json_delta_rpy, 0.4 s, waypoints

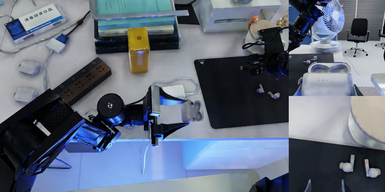R 402 -407 71, 61 4 -80, 11 -99 4, 35. L 242 -144 106, -9 -99 11, -100 10 2, 59. Camera 21 -2 688, 43 -7 -90, -11 -99 3

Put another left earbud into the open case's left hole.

{"right": {"position": {"x": 5.9, "y": -32.5, "z": -26.8}, "rotation": {"roll": 3.1, "pitch": -6.5, "yaw": -7.8}, "grip": 0.40}, "left": {"position": {"x": 0.0, "y": 0.0, "z": 0.1}, "grip": 0.21}}
